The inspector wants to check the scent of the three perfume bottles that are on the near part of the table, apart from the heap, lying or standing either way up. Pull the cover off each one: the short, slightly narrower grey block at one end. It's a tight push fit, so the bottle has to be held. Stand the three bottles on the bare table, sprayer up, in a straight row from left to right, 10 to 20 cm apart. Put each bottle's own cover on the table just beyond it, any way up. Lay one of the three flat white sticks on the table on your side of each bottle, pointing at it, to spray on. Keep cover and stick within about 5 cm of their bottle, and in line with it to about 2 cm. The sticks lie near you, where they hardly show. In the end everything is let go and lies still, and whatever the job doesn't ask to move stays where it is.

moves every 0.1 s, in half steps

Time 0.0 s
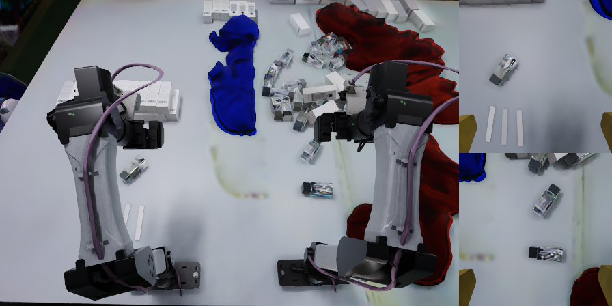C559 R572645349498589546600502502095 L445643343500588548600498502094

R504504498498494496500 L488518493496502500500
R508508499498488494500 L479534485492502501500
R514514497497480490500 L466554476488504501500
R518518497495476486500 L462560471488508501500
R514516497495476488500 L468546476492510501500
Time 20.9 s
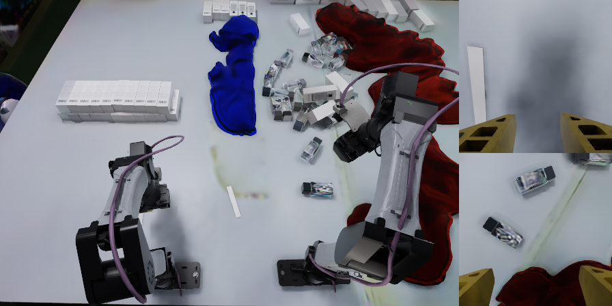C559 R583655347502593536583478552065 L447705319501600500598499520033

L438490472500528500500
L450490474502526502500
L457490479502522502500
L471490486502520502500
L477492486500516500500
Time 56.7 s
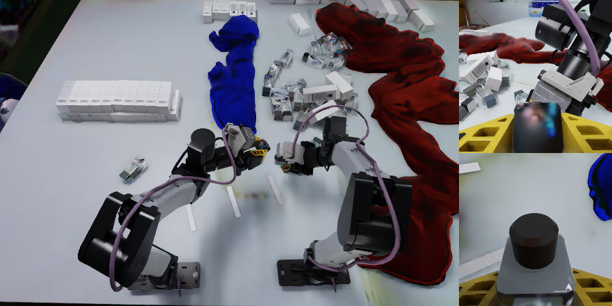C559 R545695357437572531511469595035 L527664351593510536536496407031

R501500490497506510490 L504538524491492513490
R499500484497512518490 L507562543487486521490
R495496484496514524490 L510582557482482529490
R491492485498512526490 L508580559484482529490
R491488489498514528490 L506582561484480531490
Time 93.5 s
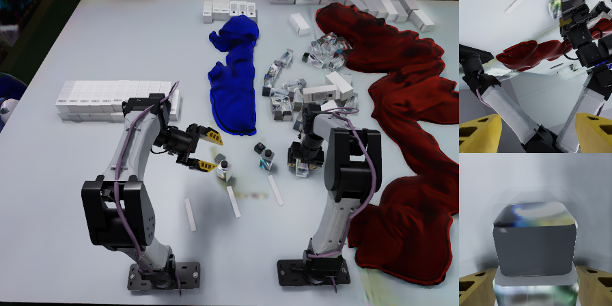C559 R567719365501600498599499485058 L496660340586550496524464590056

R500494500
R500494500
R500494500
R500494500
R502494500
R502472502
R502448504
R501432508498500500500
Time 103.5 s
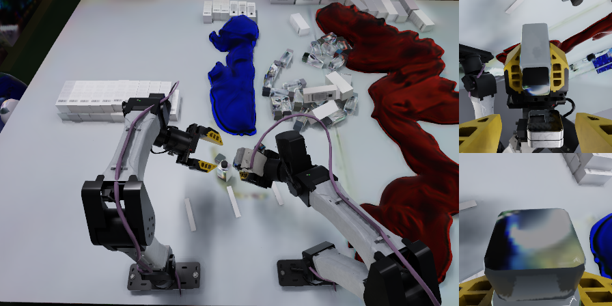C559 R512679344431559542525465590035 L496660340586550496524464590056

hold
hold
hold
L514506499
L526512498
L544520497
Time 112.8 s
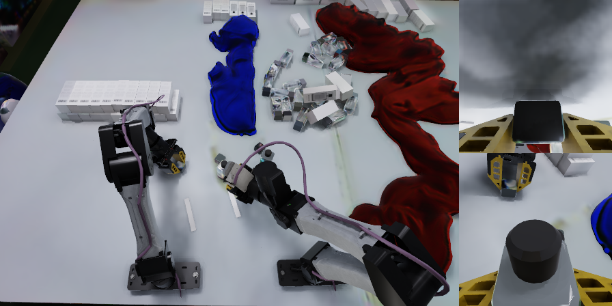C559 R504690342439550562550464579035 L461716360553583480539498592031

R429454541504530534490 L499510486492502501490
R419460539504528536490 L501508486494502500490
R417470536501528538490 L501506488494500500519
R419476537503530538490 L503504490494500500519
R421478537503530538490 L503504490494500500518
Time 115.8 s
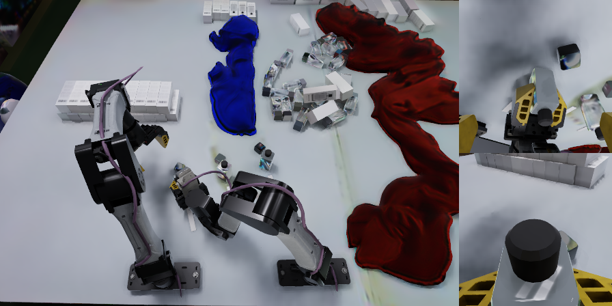C559 R461710348443526578581499559035 L444688353532594485557494582093

R504512500 L496472506514502505500
R504514498 L496472506514502505500
R504514500 L496472506514502505500
R504516498 L496472506514502505500
R504514498498500494521 L496476506512500505500
R504514498496500494521 L496486506508500503500
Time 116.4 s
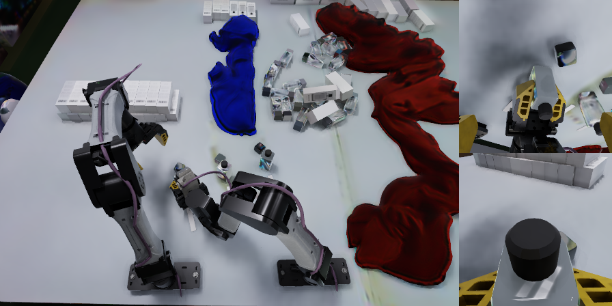C559 R462711348444527578581499558045 L444685353530595489558491581093

R504516498496500494519 L497498508
L497502508
R498490500 L497502508
R496488500 L497502508
R496488500 L497502508
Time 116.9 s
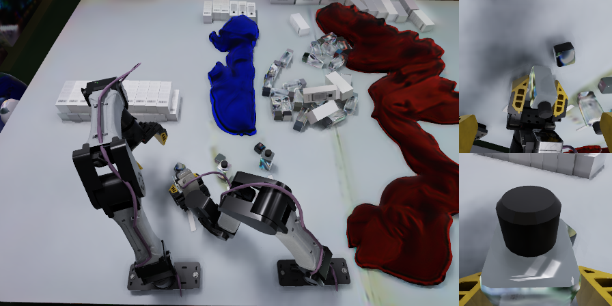C559 R462713348445530578581497558054 L444684353530595490557490581093

R496488500 L500504506
R496488500 L500506504
R498488500 L500506502
R498490500 L500506502
R498490500 L500504500
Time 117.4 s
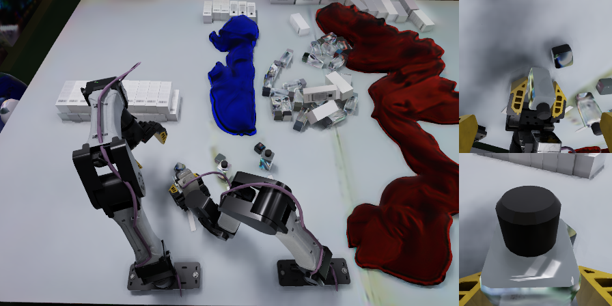C559 R462713348445530578581497558054 L444684354529595491558490581093

R498490500 L500504500
R498490500 L500504500
R498490500 L500504500
R498492500
R498492500
R498494500
R498494500
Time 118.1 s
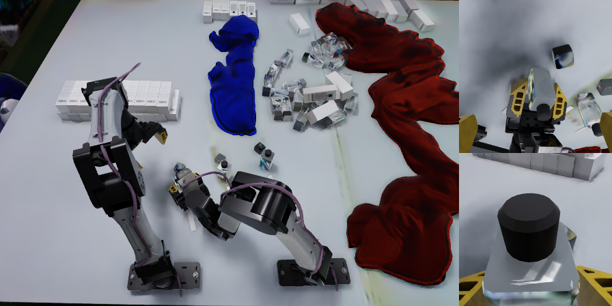C559 R462712348445529578581497558054 L444685354530595491557490581093

hold
hold
hold
hold
R511494485
R524484468
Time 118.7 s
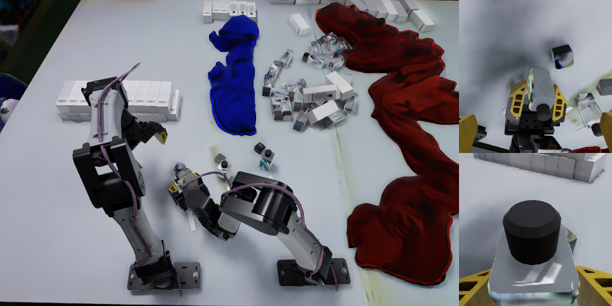C559 R463711347444529578581498559054 L444684354529595491558490581093

R545472455
R557462454498504498500
R552468468496506498500
R561472486493512491500
R572482499487514485500
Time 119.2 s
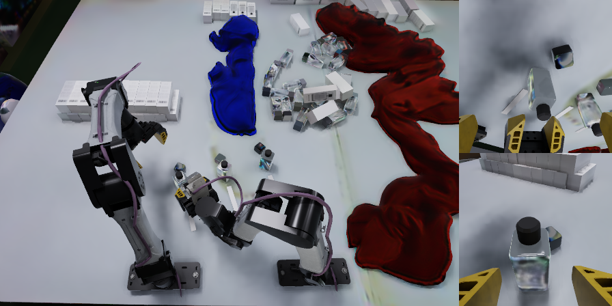C559 R471700339444527578581500558054 L444684354529595491558490581093

R580494504483514479500
R586498508480516477519
R593506512478518472519
R586520510478514470511
R587524512476514468517
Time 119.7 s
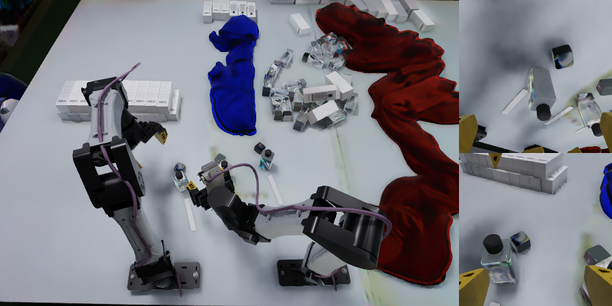C559 R484689341452534581586501551077 L444684354529595491558490581093

R589526516474512466516
R585526516474512468508
R581516522474510472506
R574510527474508474506
R576504533474508476500
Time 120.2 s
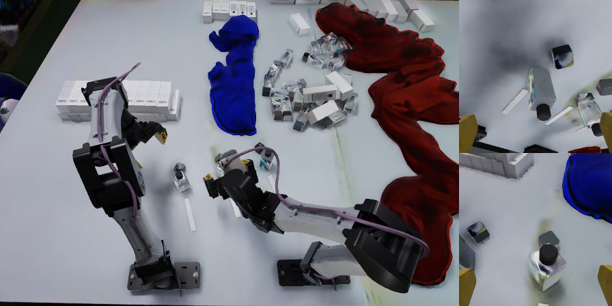C559 R501687347466548581591496541094 L444684354529595491558490581093

R574504537476506476500
R569506539476504476500
R565508543476502476500
R561508546475502478500
R557506550477500480500
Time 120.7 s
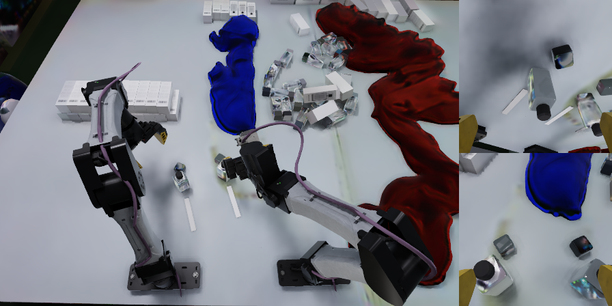C559 R516683358478557579595493532094 L444684354529595491558490581093

R555512552475500480500
R552520554475498480500
R552520556475498482500
R550518556475498482500
R546516555477500484500
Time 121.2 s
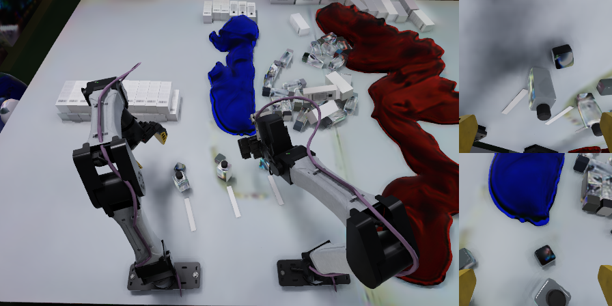C559 R528681372488566574596488526094 L444684354530595491558490581093

R539518551479498487500
R533522540479498489500
R528524532481496489500
R519524519483496491500
R515522515484496493500
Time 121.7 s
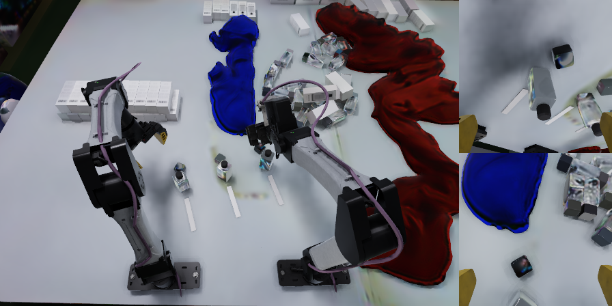C559 R534680380493570571596485524094 L444684354530595491558490581093

R513522515484496495500
R515522517486498495500
R515522517486498495500
R513522515486498495500
R511520515488498495500
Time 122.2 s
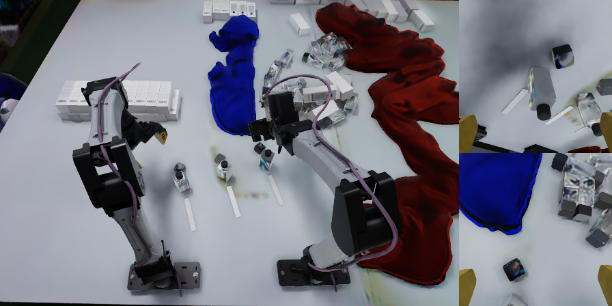C559 R536680383495572569596484523094 L444684354530595491558490581093

R513520515488498495500
R511522511488496495500
R508522507488496497500
R504522502488496497500
R502522502490496497500
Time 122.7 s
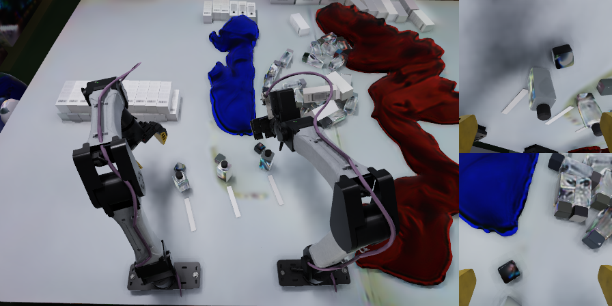C559 R538680385496573568596483523094 L444684354530595491558490581093

R502522502490496497500
R502522502490496497500
R502520502492498497500
R500512500
hold
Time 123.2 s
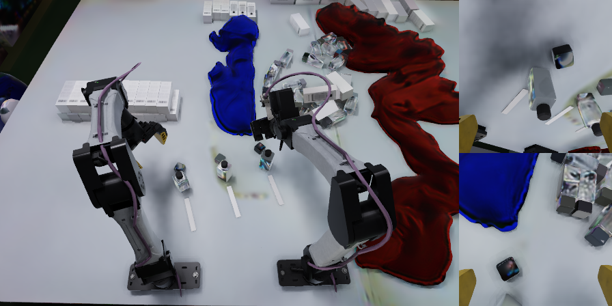C559 R538683385496576565595483525094 L444684354530595491558490581093

hold
hold
hold
hold
hold
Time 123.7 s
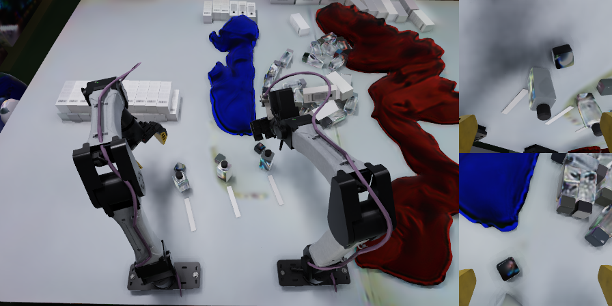C559 R538682385496576565595483525094 L444684354530595491558490581093

hold
hold
hold
hold
hold
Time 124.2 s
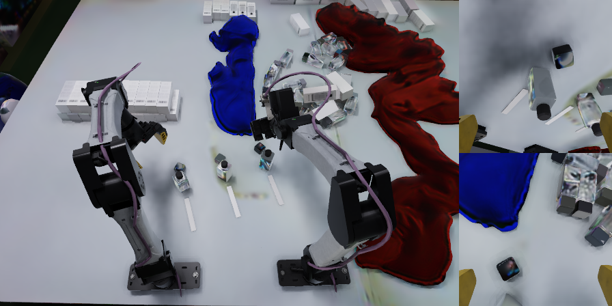C559 R538682385496576565595483525094 L444684354530595491558490581093

hold
hold
hold
hold
hold
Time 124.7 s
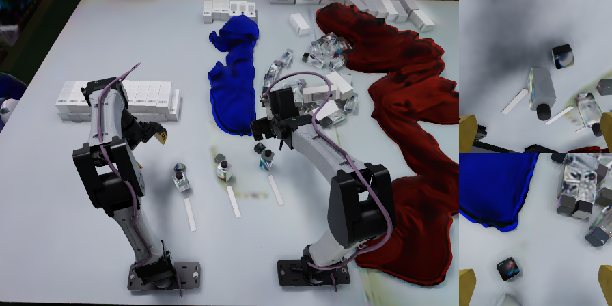C559 R538682385496576565595483525094 L444684354530595491558490581093

done
